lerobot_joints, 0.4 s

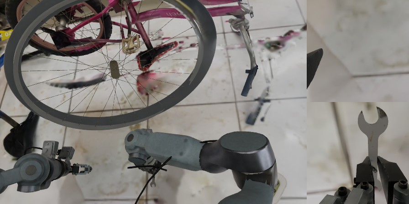R joints -10 69 -74 80 146 -17 62, 294 -37 58, -18 -1 -98, -4 -100 2, 10. L joints 27 -23 53 -117 -113 21 -55, 288 251 159, 17 0 -99, 0 -100 0, 101. Camera 159 -208 1068, 42 17 -89, 6 -99 -16
{"right_j1.pos": -10.3, "right_j2.pos": 69.3, "right_j3.pos": -73.8, "right_j4.pos": 79.8, "right_j5.pos": 146.2, "right_j6.pos": -17.2, "right_j7.pos": 61.8, "right_grip.pos": 10, "left_j1.pos": 27.4, "left_j2.pos": -22.9, "left_j3.pos": 53.1, "left_j4.pos": -117.0, "left_j5.pos": -113.3, "left_j6.pos": 21.2, "left_j7.pos": -55.0, "left_grip.pos": 100}

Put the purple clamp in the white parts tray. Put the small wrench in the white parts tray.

{"right_j1.pos": -8.9, "right_j2.pos": 61.1, "right_j3.pos": -71.1, "right_j4.pos": 88.0, "right_j5.pos": 143.8, "right_j6.pos": -23.6, "right_j7.pos": 63.8, "right_grip.pos": 1, "left_j1.pos": 27.4, "left_j2.pos": -22.9, "left_j3.pos": 53.1, "left_j4.pos": -117.0, "left_j5.pos": -113.3, "left_j6.pos": 21.2, "left_j7.pos": -55.0, "left_grip.pos": 100}
